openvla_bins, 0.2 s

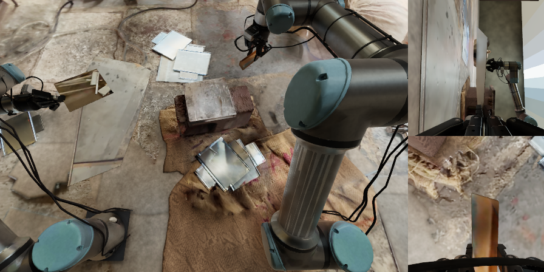R 226 -369 852, 1 38 93, -67 -69 29, 34. L -619 -163 809, 99 -13 8, 3 -40 -92, 5. Camera 776, -1 -38 -93

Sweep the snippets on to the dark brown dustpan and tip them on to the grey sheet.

130 127 131 128 129 129 0 135 134 133 118 118 133 0
